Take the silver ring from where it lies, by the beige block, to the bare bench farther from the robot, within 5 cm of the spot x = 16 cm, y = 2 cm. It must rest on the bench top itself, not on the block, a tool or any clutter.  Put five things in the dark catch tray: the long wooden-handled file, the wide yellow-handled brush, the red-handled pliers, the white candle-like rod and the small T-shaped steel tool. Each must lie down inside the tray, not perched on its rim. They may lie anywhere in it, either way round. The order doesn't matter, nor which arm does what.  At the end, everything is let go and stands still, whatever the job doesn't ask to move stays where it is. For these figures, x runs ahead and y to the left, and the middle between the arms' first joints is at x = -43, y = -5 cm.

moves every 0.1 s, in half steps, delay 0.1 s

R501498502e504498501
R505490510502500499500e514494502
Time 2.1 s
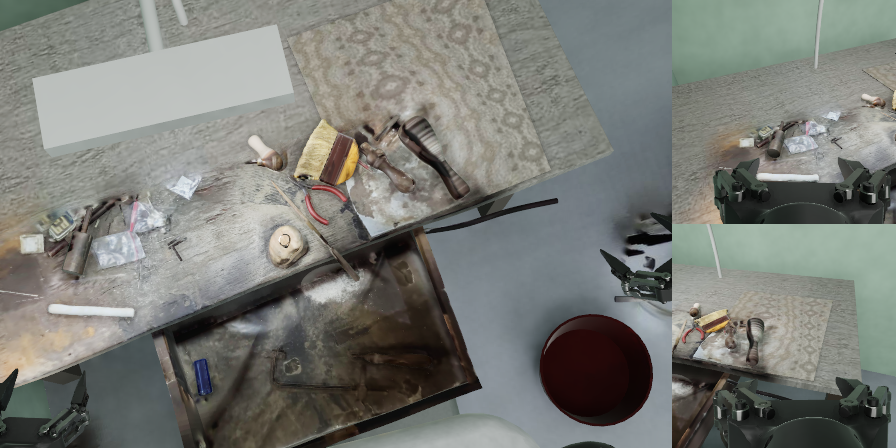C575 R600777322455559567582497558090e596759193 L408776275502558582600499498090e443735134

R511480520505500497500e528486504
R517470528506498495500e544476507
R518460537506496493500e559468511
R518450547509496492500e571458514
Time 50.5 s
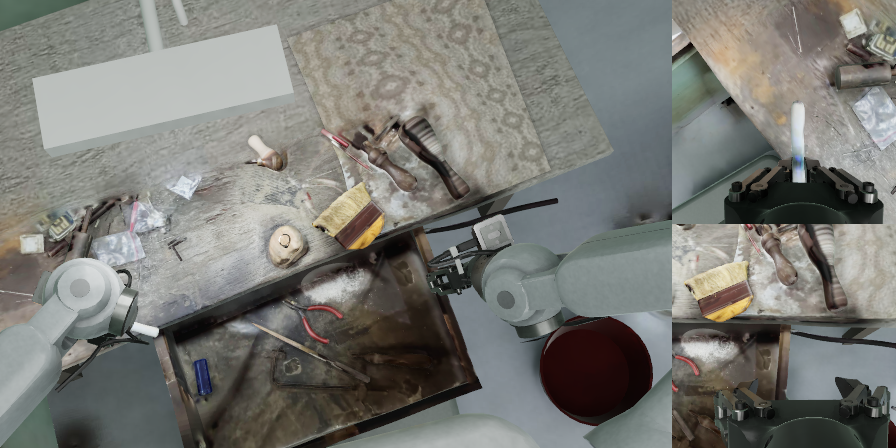C575 R547814318488595529591499541089e619675294 L419817294484599504531501595015e376725220

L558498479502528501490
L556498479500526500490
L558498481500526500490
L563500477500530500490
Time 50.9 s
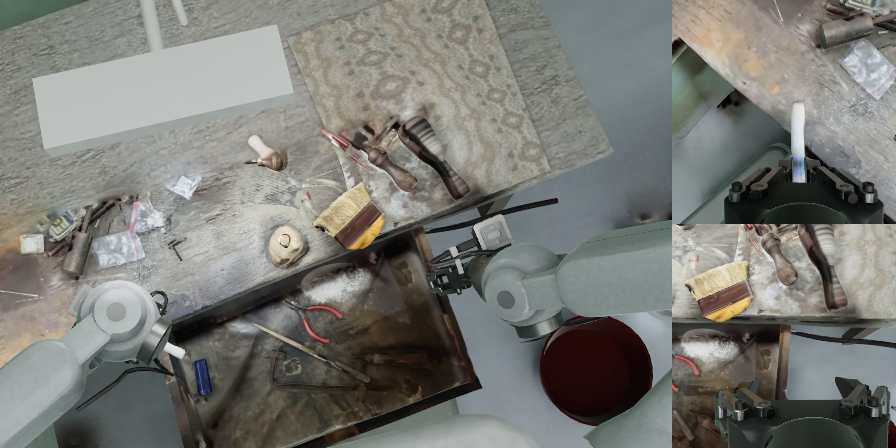C575 R547814318488595529591499541089e619675294 L430817290484598507548501588015e376724223

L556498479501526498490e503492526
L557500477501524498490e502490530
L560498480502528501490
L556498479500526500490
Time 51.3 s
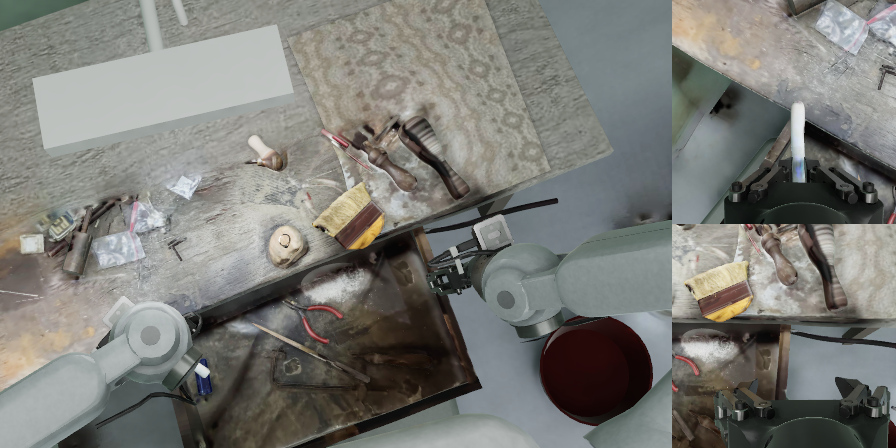C575 R547814318488595529591499541089e619675294 L442817285486598511564501577015e378725228

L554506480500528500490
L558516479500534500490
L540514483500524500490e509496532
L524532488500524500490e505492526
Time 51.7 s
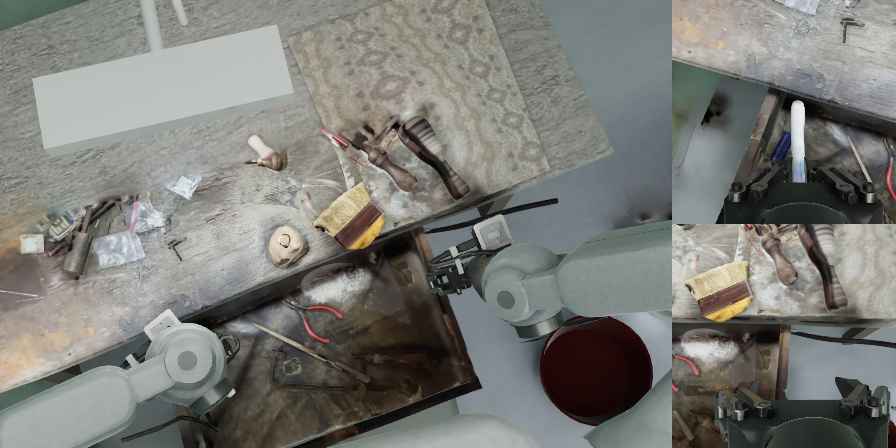C575 R547814318488595529591499541089e619675294 L453820280489599512578501563015e380728233

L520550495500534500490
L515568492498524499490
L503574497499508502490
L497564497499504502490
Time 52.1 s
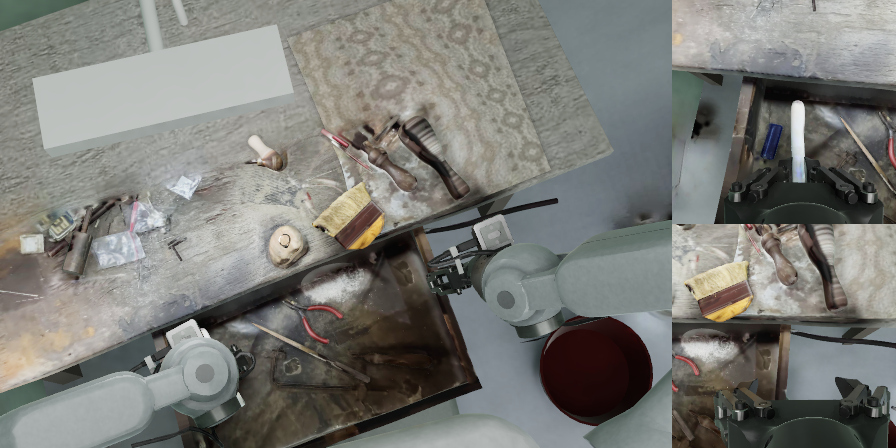C575 R547814318488595529591499541089e619675294 L456831280491598515587500550015e382730236

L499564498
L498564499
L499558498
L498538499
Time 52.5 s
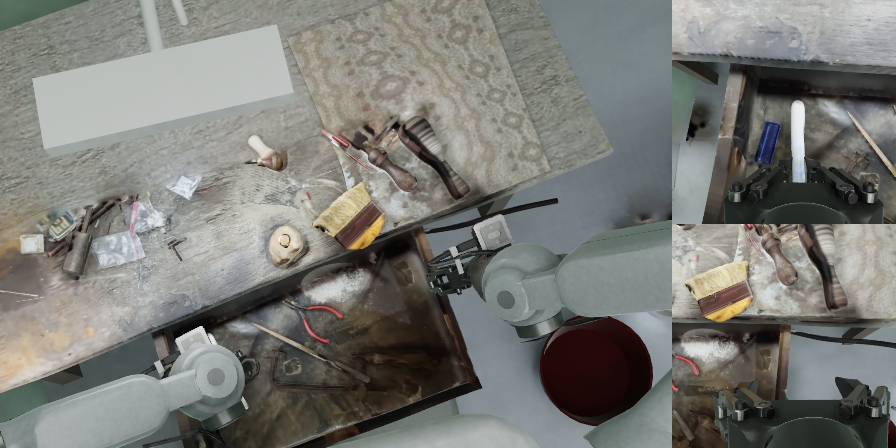C575 R547814318488595529591499541089e619675294 L456844280491599515587500549015e385734237

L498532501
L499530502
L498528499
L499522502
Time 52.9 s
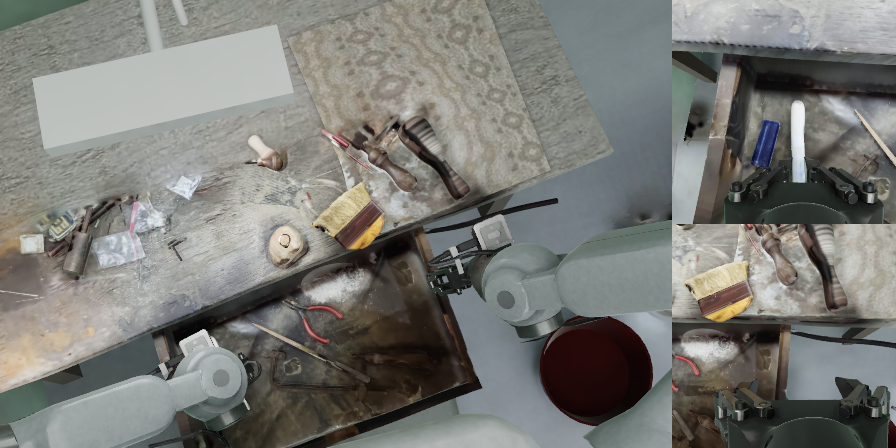C575 R547814318488595529591499541089e619675294 L456849280491599515587501549015e387737237

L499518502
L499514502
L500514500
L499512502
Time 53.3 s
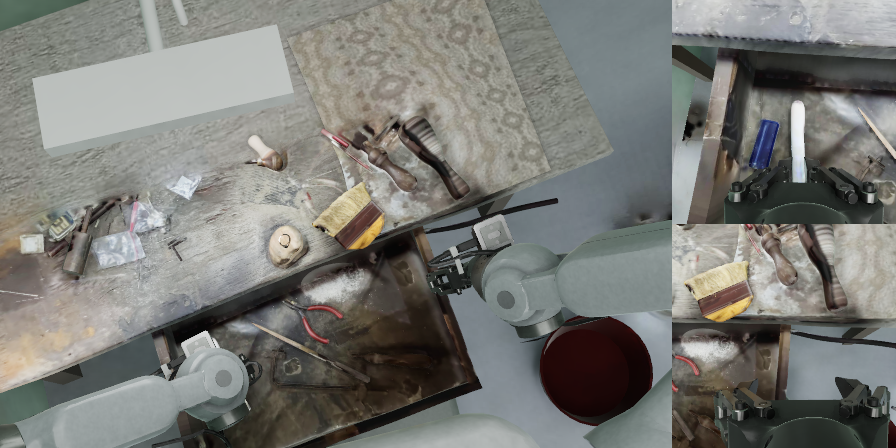C575 R547814318488595529591499541089e619675294 L456852280491599515587501549015e388738237

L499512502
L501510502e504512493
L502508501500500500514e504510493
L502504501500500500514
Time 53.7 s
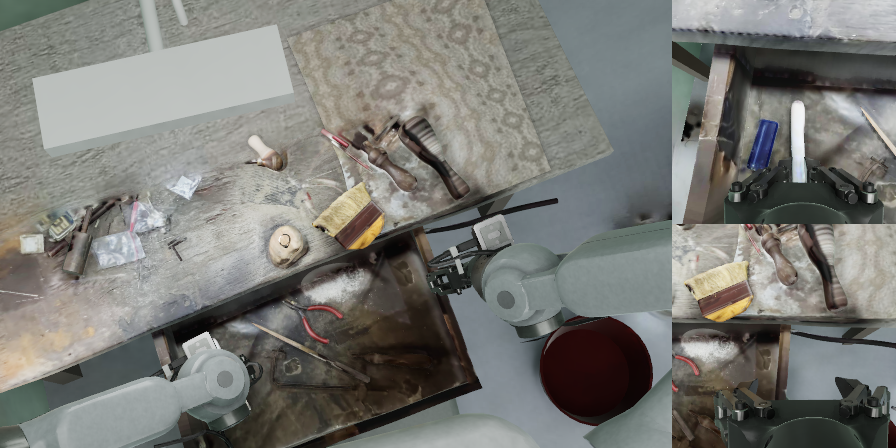C575 R547814318488595529591499541089e619675294 L456854279491599514587501549016e389739237

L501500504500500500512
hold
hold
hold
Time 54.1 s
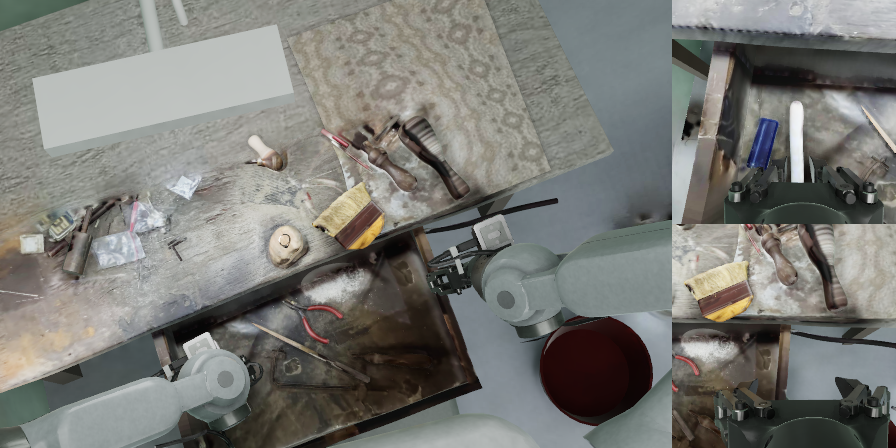C575 R547814318488595529591499541089e617675295 L456855280491599514587501549028e388739236

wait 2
R478502512498494499500 L499470502
R455506524496488501500 L499440502
R444506534496484501500 L502426507
R442508535494482498500 L503426511
R437508538494482498500 L500426515
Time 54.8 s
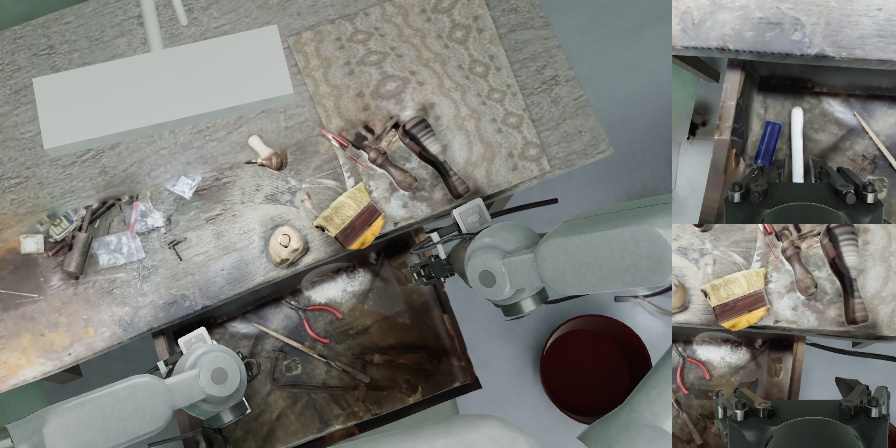C575 R538815323485596523587502549089e610674301 L456842280490599514587502549028e386735236

R444506534496484499500 L499438516e485482494
R445508530494484498500 L500438515e487482494
R440510533492484498500 L500432513
R444506534496486499500 L499438516
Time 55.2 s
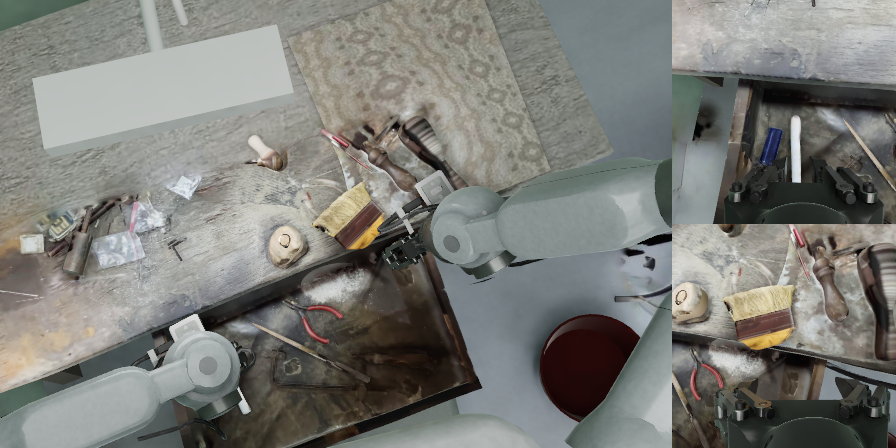C575 R527816329484597516581504558089e599674308 L455829283491599514587502549028e383730236

R445508532496484499500 L499438516
R446510528494484498500 L497440512
R447508530496486499500 L500444515
R466506517498490499500 L499464510e491468516
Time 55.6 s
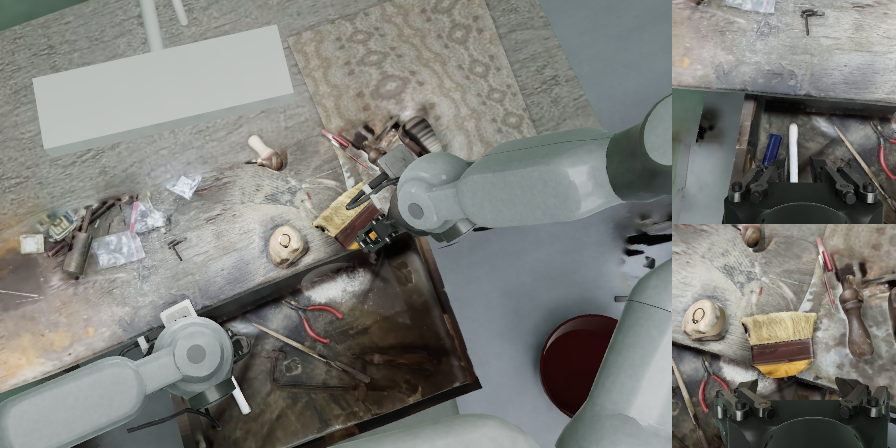C575 R517818335483598511575506566089e589675313 L455817285491599514587501549028e381726237

R476516510 L500484506e494470519
R481524507498496499500 L498496501
R482524505
R486518506
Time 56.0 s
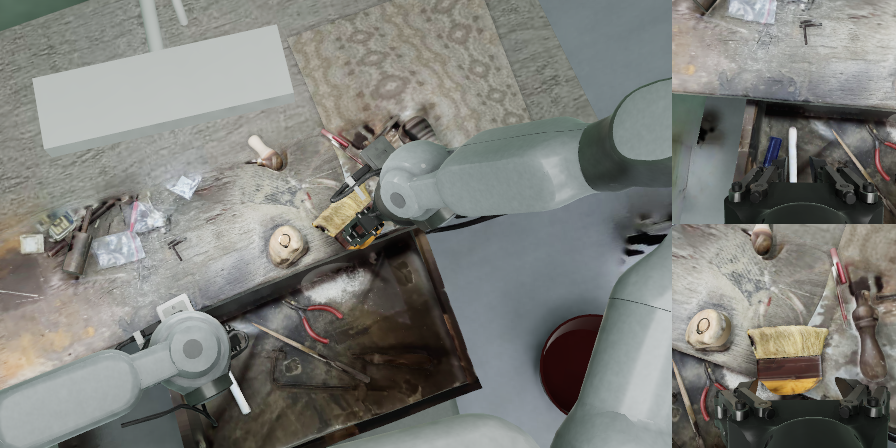C575 R513821337483598510573506568089e584677316 L455815286491599514587501549028e380722239

R485514502498498499500e471500508 Le497478516
R487512500e471496508 Le498472520
R493510504
R492508506500498500500
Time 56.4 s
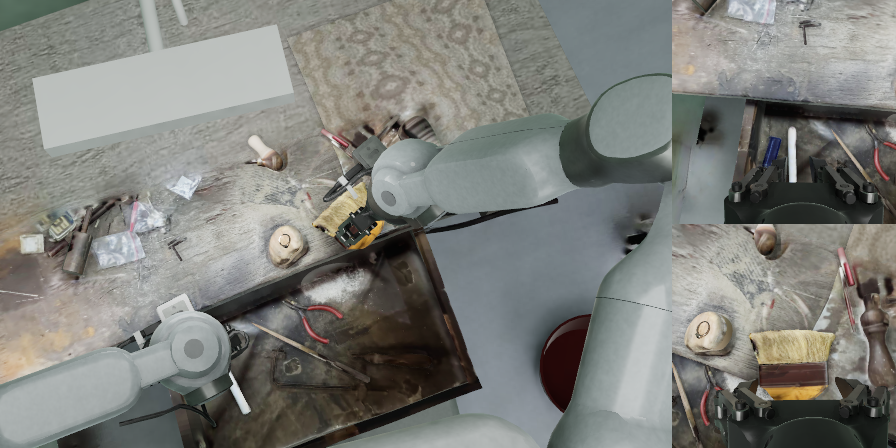C575 R511823337483598509572506569089e580678317 L455815286491599515587501549028e380719241

R491510504
R494512500 Le498474520
R494508498500498500500 Le500470523
R494504500e485496502 L497498503
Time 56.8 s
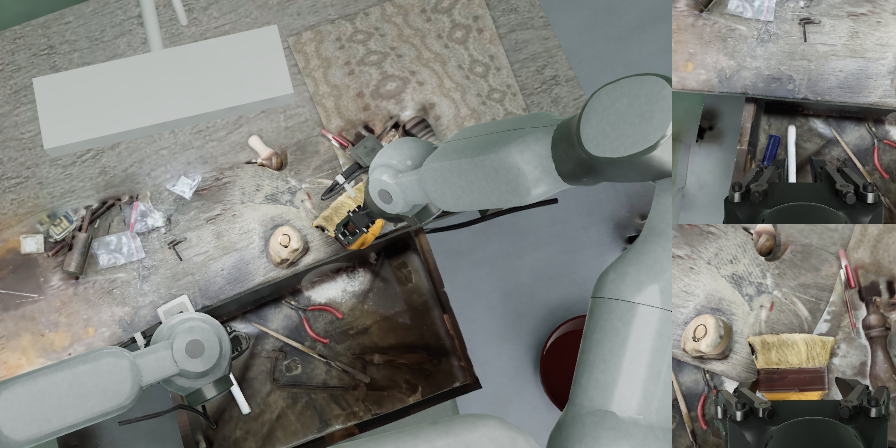C575 R511825338483598508572506569089e578678317 L455815286491599515587501549028e380718242

R494502500e487494502
hold
hold
hold
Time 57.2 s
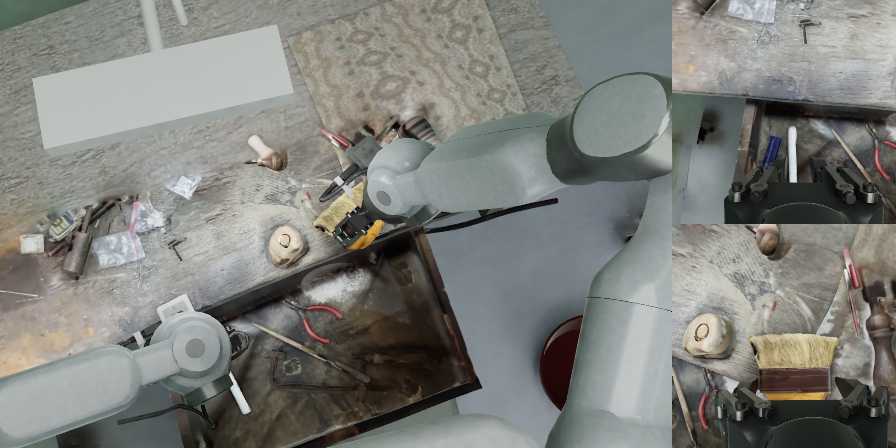C575 R510825338483598508572507569089e577678318 L455815286491599514587501549028e380717243

hold
hold
hold
hold
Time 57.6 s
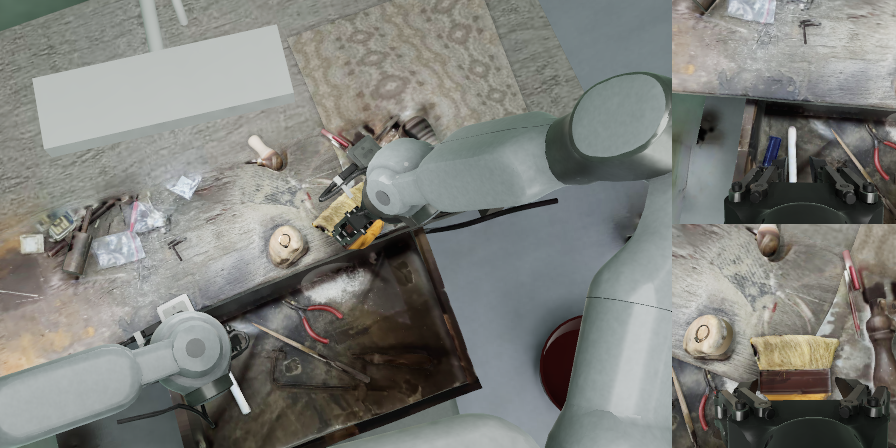C575 R510825338483598508572507569089e576678318 L455815286491599514587501549028e380716244

R499504502
R499508502
R498512499
R497514497
R499510498
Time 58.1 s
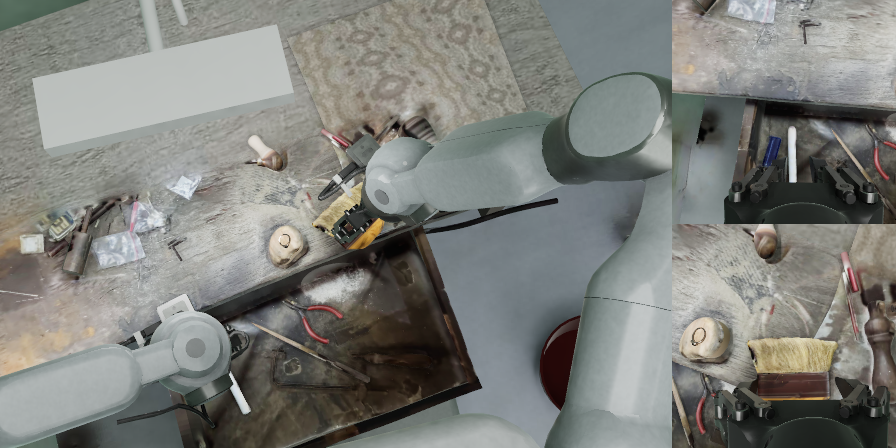C575 R509827339483598509572506569089e576679318 L455815286491599514587501549028e380716244

R499508498
R497510497
R497512497e484504504
R497512497e484502504
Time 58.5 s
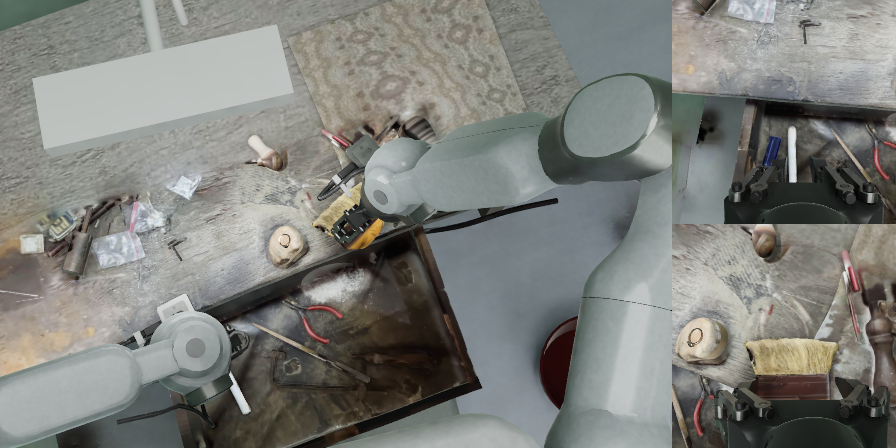C575 R509828339483598509572507569089e575680318 L455815286491599514587501549028e380716244

R497510495
R494506492501498498500
R496506491
R495506490503500497500
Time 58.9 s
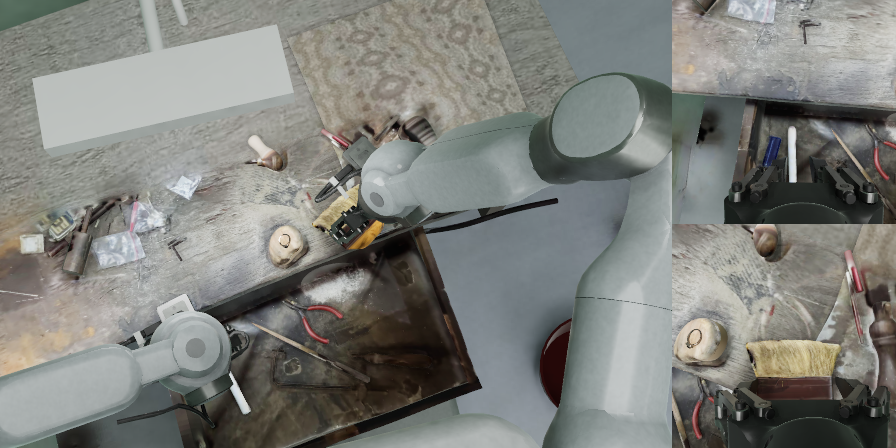C575 R508829339484598509571505570089e572680319 L455815286491599514587501549028e380716244

R496506491506500495500
R494506486504498495500
R495506488504498493500
R495508490504500493500
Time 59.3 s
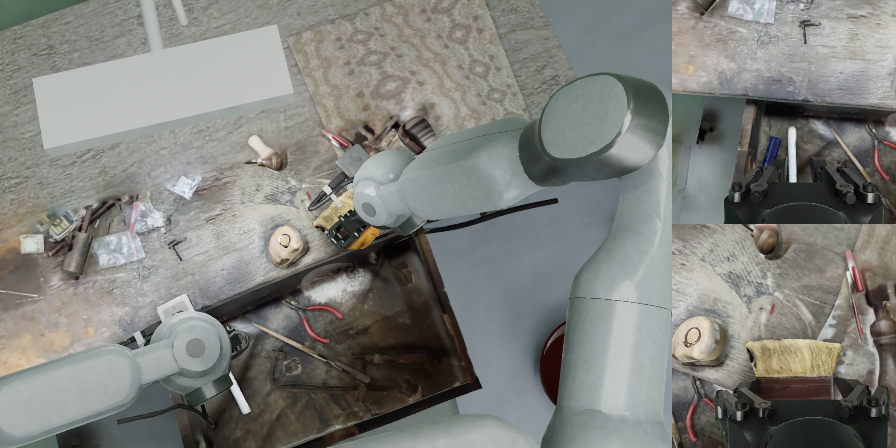C575 R509830339489598514572498570089e569680319 L455815286491599514587501549028e380716244

R495508490504500495500
R496508491
R500500500
R500500500
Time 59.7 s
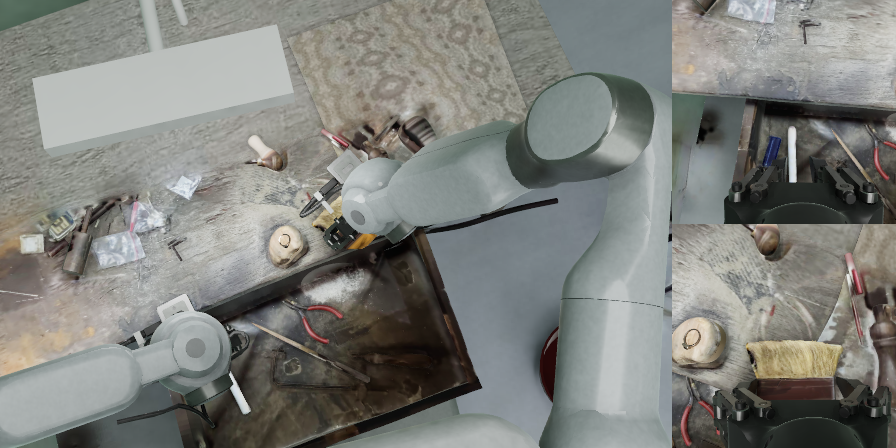C575 R508830339491598516572496570090e567680320 L455815286491599514587501549028e380716244

R501498504
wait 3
R501498496
R500498492
R501500490
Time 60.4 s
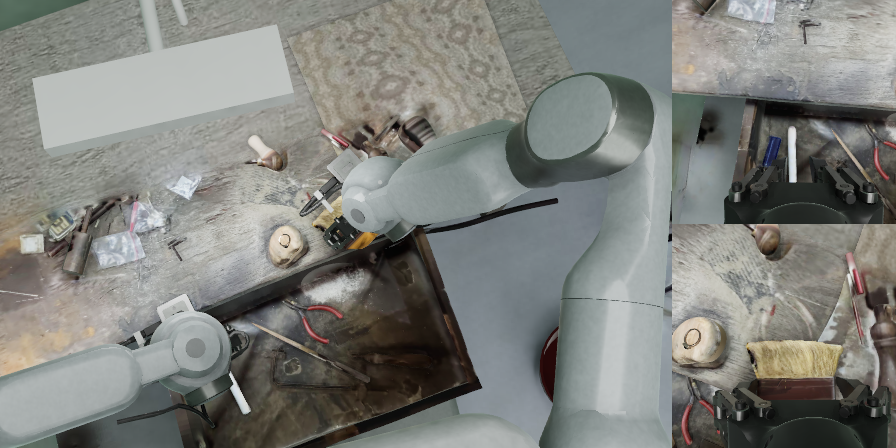C575 R508830339491598516572496570090e567680320 L455815286491599514587501549028e380716244

R501502490
R502504492
R502508494
R504508495
